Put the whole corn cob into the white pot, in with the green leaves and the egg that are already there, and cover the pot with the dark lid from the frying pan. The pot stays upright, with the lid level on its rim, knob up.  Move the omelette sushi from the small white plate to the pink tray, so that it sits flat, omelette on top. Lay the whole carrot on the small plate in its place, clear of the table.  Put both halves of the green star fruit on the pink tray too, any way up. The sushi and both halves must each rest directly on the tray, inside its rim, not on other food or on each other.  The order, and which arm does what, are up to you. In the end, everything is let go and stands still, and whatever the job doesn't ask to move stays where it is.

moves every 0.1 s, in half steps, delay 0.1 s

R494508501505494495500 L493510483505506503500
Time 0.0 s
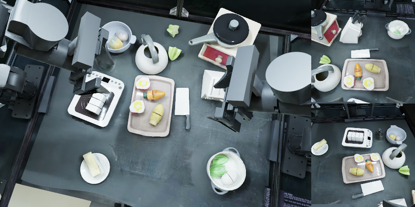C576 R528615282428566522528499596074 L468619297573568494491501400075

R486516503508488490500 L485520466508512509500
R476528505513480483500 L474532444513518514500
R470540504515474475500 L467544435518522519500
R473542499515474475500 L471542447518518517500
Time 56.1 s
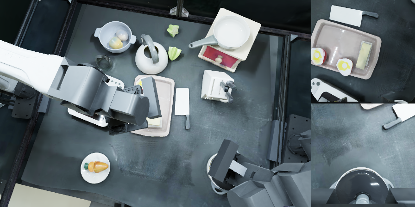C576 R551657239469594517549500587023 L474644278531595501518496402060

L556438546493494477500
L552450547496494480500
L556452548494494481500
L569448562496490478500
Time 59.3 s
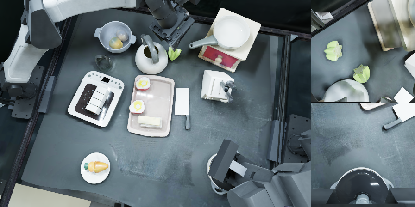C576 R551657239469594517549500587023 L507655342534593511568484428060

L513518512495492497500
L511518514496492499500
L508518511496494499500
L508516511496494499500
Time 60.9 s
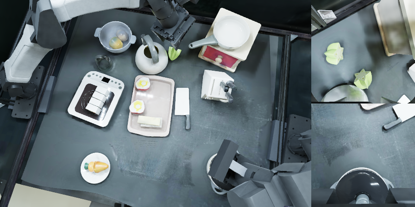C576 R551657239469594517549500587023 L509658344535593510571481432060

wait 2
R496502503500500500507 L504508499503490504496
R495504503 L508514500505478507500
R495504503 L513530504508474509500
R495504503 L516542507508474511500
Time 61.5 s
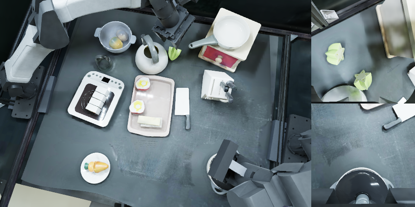C576 R551657239470594518549500587024 L510659345532594513576482437057

R494502501 L517552503508482509500
R496502501 L516558501505490505500
R494500501498498502516 L516554501505496503500
R496500501498498502516 L516552501
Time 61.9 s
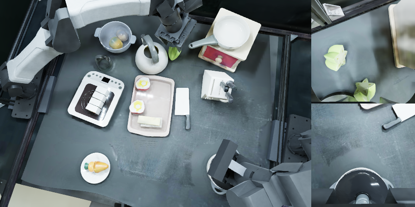C576 R550657239469594517549500587029 L513668346529594516581485443057

R498502502500498500510 L514548499
L514540499
L510520498
L509504496505500497500
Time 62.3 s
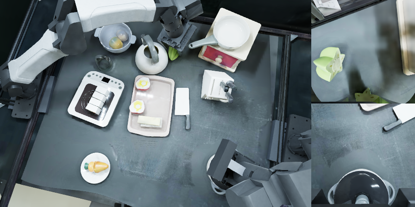C576 R550657239469593517549500587039 L514675346527595516581487443057

R502482500 L507498496505500497500
R504462499 L501498496
R502434498498496498500 L495500493505500503495
R497414496496492499500 L495500493505500503495
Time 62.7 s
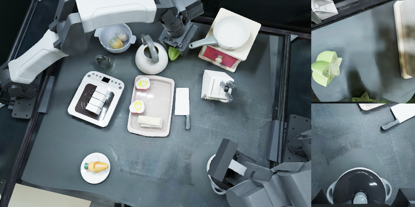C576 R551653240472594518548497588039 L515675347529594517581485443052

R497426495494490501500 L495500493503500504495
R507432496494488501500 L496498493502500502495
R522440500493486497500 L497494496502500500495
R522442500493486497500 L496494499500500500495
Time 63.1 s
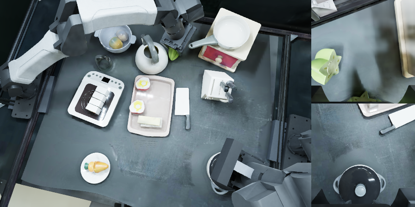C576 R552643240474595516544497590039 L515676346528594518581487443044

R516446497494488499500 L498492500500500500495
R512460498494490501500 L498492500500500500495
R516478501496492501500 L500492500500500500495
R523488504496492499500 L500492500500500500495
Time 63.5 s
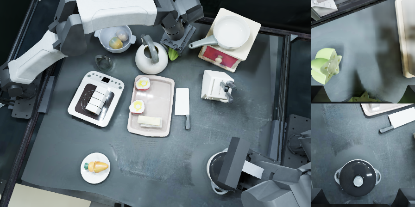C576 R554637240474596513539498592039 L515676346527594518581488443041

R525494503496492499500 L500492500500500498507
R527498505497494496500 L504492501
R532506506499494494500 L502492502
R534512507498494492500 L504492501
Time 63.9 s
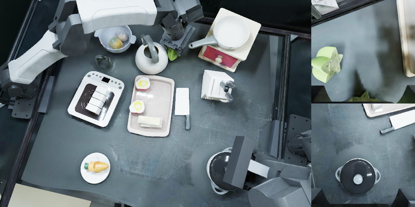C576 R555635241472595511536500593039 L514676346527595518581488443041

R536514509498494492500 L504492501
R530512508499496494500 L504492501
R525510505501498494500 L504492501
R521510504501498494500 L504494501
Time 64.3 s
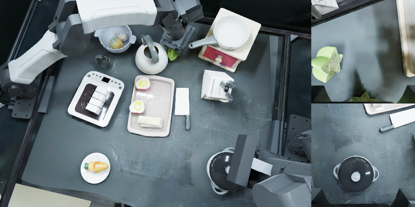C576 R557636242472596510534500594039 L514676346527595518581488443041

R521510502501500494500 L502494502
R521510502501500494500 L502496500
R521510502501500494500
R515508501
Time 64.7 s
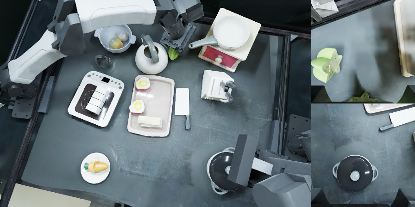C576 R558636242474596510534499594039 L515675346528594519581487443041

R508504500 L498508500
R506500499 L498508500
L498506500
L498506500
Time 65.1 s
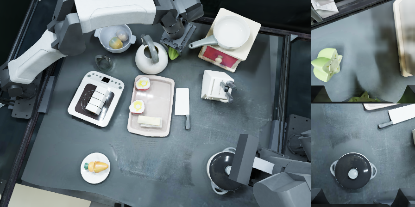C576 R559637242475596510534499594039 L515674346528594519581487443041

L498506500
L498506500
L498506500
L498506500
L498506500
L498506500
L498506500
L498506498
L500506498
L498506500
L500504500
L500504500
L500504500
hold
L493486497
L489466496
L478430492
L474392491
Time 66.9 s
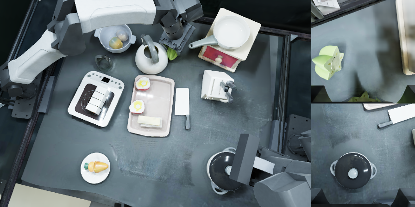C576 R559637242475596510535499594039 L512675345524596517582490443041

L485354485505514487500
L498334478509528474500
L509340453509540474500
L509360425508548478500
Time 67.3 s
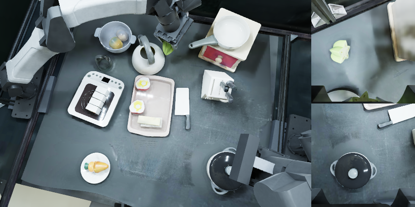C576 R559637242475596510535499594039 L509655343531593518576487437041

L509404404505548487500
L514430397504544487500
L510438406502538487500
L497458415502536489500
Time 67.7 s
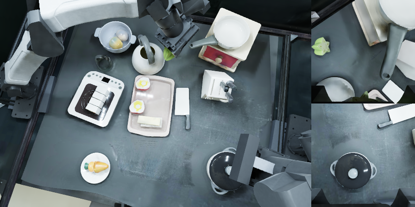C576 R559637242475596510535499594039 L511648329536593512562486423041

L486480419503534493500
L478500423502534498500
L473520428500534502500
L471526436500532502500
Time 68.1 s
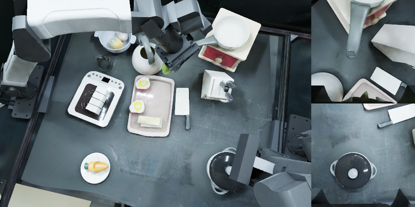C576 R559637242475596510535499594039 L509650315538592505546486412041

L471522449500528502500
L478508460502524500500
L485498468502520498500
L489492476501518496500
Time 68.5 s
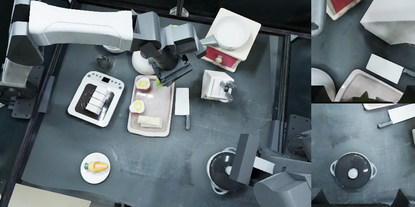C576 R559637242475596510535499594039 L504658309534594501537488408041

L492492481501516496500
L493490483499514496500
L495488485499512494500
L495488483499512494500
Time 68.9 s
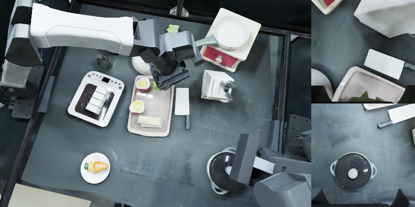C576 R559637242475596510535499594039 L503661308532595499532489406041

L495488483499512496500
L496486482501512496500
L499482484501510494500
L499482486501508494500
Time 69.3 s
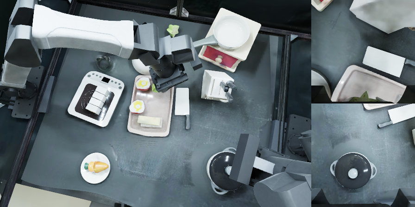C576 R559637242475596510535499594039 L501664306531595498528489405041

L500478490499506494500
L502474491499504494500
L502472491498504492500
L505472493498504492500
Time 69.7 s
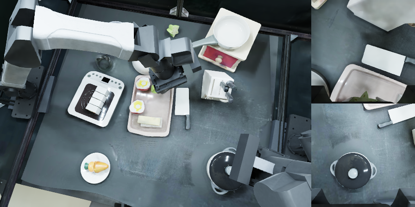C576 R559637242475596510535499594039 L501664306531595498527489405041

L503476493501504494500
L503484495
L501494496
hold
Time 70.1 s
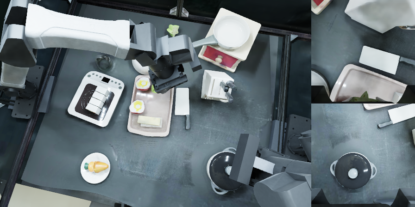C576 R559637242475596510535499594039 L501661305533594497525488404041

hold
hold
L495522497
L490542492
L484560493
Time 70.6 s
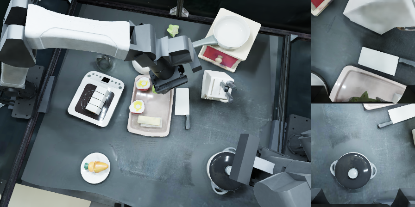C576 R559637242475596510535499594039 L502663304535593497525488404041

L485564495
L490552500
L492546502
L492536502499496506500
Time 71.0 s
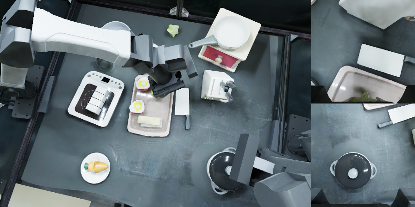C576 R559637242475596510535499594039 L501669304536593497524487404041

L492530502499496506500
L492528502499498506500
L492528502499498506500
L490526502500498508518
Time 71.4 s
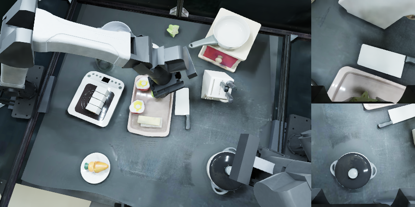C576 R559637242475596510535499594039 L501670304536593497524487404041

L492526502500498508518
L492526502499498506510
L492524502499498506500
L492522502499498506500
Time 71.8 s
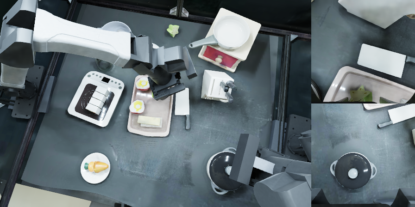C576 R559637242475596510535499594039 L501671304536593497524487404057

L494518501
L496510501
hold
L502478502
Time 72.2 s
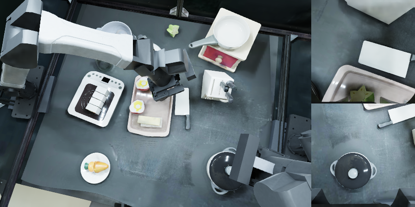C576 R559637242475596510535499594039 L500673304534594497525488404057

L502456502
L511412504504496497500
L532366508507494486500
L553340532514488477500
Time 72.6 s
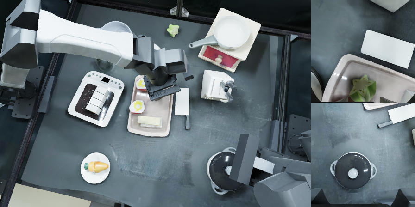C576 R559637242475596510535499594039 L496668303525597497527490404057

L555334552518484476500
L546372546516486476500
L546396575518484476500
L531414602522480485500
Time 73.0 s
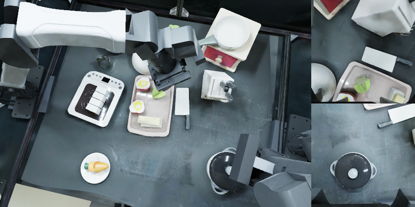C576 R559637242475596510535499594039 L501650307532595503530493405057

L532422618523480483500
L534440620523482481500
L522462610522484487500
L517474574516492491500
